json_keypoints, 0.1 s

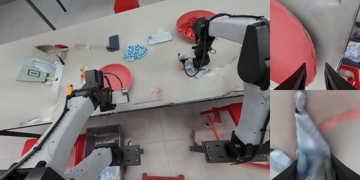R 423 -209 13, 1 -2 -100, 99 -10 1, 41. L 253 252 65, 31 5 -95, -94 -9 -31, 33. Camera 27 36 603, 44 16 -89, -5 -98 -20
{"right": {"points": [421.9, -206.5, 133.3, 392.5, -206.0, 13.0, 452.9, -212.1, 13.6]}, "left": {"points": [215.2, 246.7, 178.4, 227.4, 249.7, 56.2, 277.7, 254.5, 72.9]}}

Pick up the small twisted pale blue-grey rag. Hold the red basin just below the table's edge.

{"right": {"points": [421.9, -206.5, 133.3, 394.5, -206.2, 13.1, 450.9, -211.9, 13.6]}, "left": {"points": [220.7, 247.9, 163.6, 234.1, 250.1, 41.3, 284.9, 255.0, 58.9]}}
